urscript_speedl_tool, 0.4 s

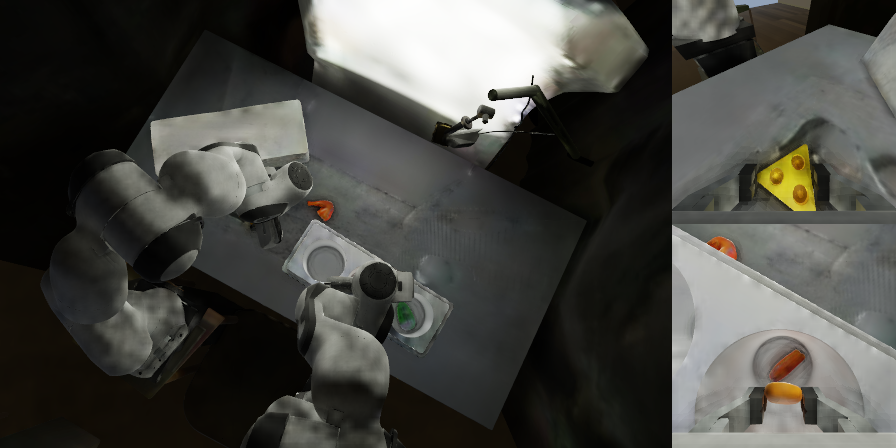R 77 1224 70, 0 100 1, 100 0 -4, 29. L -224 1324 264, -52 84 -16, -29 0 96, 44. Camera 1340, 0 98 18, 100 0 0

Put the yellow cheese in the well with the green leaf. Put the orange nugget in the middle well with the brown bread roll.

speedl(in_tool([-0.001, -0.001, 0.010, 0.00, 0.00, 0.00]), a=5) # right
rq_move(172) # right
speedl(in_tool([0.000, 0.000, 0.000, 0.00, 0.00, 0.00]), a=5) # left
rq_move(128) # left
